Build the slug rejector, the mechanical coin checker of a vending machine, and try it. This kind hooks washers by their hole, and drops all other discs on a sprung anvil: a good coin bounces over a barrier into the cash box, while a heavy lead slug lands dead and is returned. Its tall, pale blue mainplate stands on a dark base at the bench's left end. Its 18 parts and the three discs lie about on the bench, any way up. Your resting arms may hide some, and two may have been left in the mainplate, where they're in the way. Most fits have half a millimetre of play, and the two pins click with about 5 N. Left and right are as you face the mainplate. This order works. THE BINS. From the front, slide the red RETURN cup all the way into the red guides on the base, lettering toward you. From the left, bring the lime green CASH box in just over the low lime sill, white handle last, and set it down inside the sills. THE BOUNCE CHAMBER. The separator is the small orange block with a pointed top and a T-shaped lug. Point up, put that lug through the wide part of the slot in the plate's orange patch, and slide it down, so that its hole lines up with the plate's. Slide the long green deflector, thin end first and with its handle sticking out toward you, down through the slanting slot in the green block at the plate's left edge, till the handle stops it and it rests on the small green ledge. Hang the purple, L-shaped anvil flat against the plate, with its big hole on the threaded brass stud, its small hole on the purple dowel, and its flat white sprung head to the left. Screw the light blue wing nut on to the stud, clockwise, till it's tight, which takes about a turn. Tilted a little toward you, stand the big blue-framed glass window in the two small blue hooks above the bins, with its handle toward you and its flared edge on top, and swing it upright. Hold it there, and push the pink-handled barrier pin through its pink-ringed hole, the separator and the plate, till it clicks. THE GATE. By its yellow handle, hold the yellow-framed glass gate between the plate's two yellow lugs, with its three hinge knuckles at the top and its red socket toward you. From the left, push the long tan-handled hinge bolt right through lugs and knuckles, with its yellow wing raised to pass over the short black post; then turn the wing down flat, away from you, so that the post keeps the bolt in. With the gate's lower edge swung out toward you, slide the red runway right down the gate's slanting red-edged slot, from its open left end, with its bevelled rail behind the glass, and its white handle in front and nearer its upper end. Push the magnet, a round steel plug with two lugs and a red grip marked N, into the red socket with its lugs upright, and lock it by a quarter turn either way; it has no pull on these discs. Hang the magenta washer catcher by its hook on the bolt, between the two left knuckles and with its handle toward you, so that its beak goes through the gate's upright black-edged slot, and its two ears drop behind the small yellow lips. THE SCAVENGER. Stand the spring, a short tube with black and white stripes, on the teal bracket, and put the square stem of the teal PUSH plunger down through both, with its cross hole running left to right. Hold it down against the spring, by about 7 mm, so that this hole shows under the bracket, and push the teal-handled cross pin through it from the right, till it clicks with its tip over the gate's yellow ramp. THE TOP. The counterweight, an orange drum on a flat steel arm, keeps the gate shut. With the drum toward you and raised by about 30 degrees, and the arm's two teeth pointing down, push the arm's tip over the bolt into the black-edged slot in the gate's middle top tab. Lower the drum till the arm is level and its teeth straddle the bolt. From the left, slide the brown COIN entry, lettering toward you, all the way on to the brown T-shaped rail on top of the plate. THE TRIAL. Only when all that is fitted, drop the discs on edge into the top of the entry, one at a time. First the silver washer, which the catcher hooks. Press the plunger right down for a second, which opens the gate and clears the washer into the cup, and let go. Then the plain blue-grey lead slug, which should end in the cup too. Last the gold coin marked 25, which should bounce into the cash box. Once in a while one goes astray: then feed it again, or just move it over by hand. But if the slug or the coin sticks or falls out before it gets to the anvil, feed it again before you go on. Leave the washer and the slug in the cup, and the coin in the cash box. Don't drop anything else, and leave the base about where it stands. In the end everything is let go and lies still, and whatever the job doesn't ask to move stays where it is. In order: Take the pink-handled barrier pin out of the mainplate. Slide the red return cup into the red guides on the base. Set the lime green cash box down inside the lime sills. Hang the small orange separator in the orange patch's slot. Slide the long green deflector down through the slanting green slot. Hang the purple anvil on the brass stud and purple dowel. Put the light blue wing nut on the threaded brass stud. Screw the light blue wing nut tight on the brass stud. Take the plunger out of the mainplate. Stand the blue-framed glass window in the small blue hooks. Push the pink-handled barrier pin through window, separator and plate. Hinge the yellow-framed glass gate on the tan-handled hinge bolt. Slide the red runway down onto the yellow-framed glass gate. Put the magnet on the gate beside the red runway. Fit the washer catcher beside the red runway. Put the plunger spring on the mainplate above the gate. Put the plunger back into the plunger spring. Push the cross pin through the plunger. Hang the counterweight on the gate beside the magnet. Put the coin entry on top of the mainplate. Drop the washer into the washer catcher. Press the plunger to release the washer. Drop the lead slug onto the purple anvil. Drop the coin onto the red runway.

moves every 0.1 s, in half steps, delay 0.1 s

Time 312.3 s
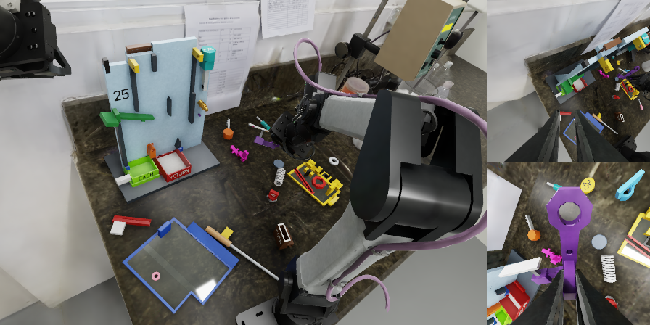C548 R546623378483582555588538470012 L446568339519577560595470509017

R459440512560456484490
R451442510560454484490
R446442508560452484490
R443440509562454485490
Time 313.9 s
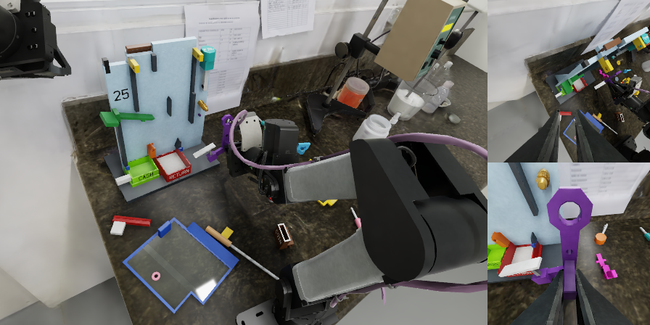C548 R512624369449547572583503556012 L446568339519577560595470509017

R463468518525490503490
R474466523524494505490
R474464528522496506490
R475458530522498506490
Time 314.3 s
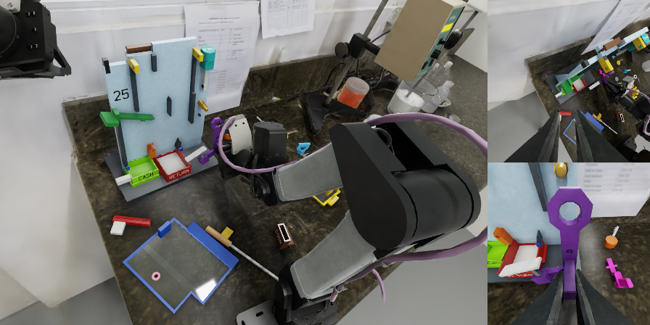C548 R509628369448548571582502558012 L446568339519577560595470509017

R478450527523498507490
R481450526523498508490
R482458525521498508490
R479462526519496507490
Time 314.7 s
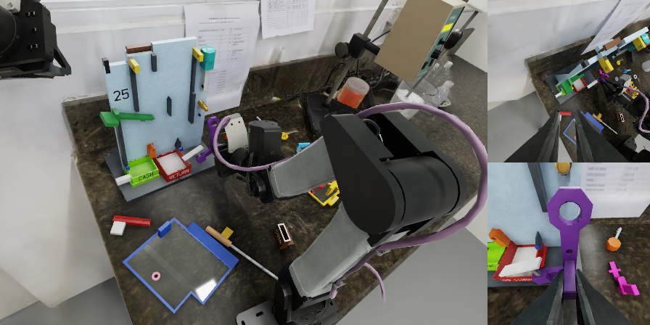C548 R508629371449548571581501558012 L446568339519577560595470509017

R477460527518496508490
R480454524520496509490
R483452518520498509490
R486450516521498508490
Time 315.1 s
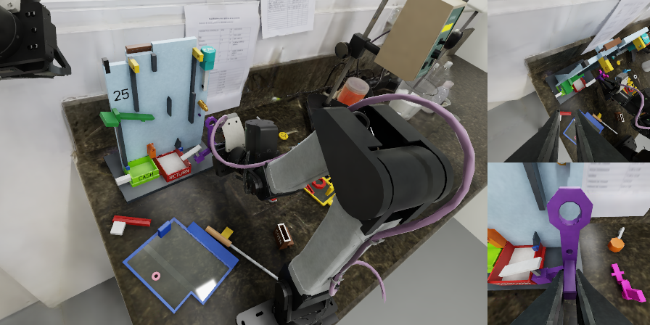C548 R506630372448549571581501558012 L446568339519577560595470509017

R487450514521498508490
R489450515520498509490
R489450515520498509490
R489454515518498508490
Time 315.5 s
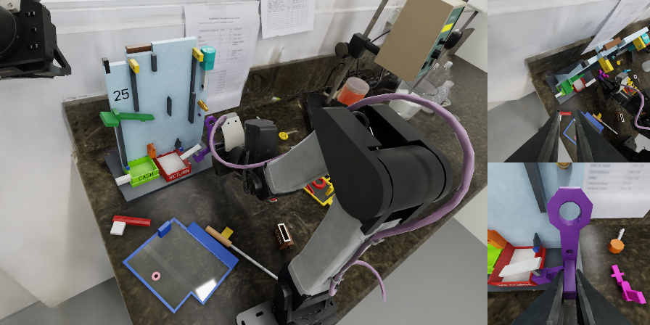C548 R506629373448547572581501558012 L446568339519577560595470509017

R490460511516498508490
R492468507513498506490
R496476505507498503490
R497488501
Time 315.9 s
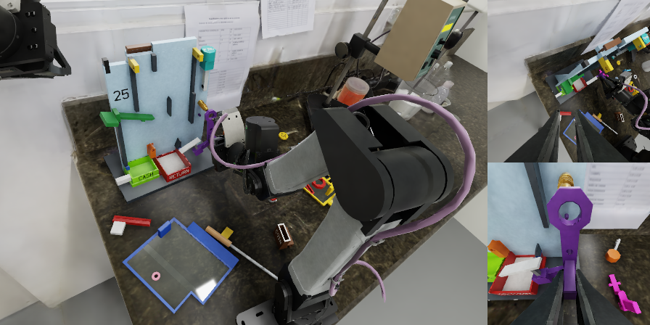C548 R505624374447541574581499559012 L446568339519577560595470509017

hold
R499504497
R499506497
R501506498
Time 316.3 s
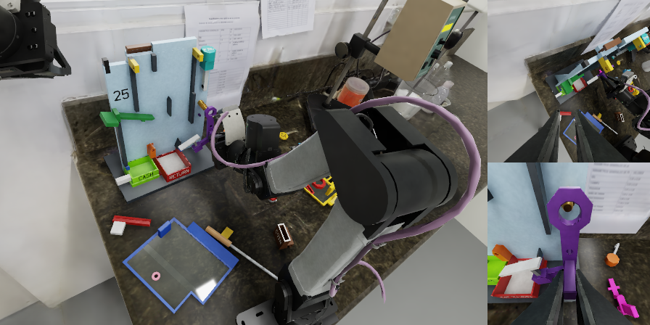C548 R505623375446540574580499559012 L446568339519577560595470509017

R501506498
R501506498
R501506498
R501504498
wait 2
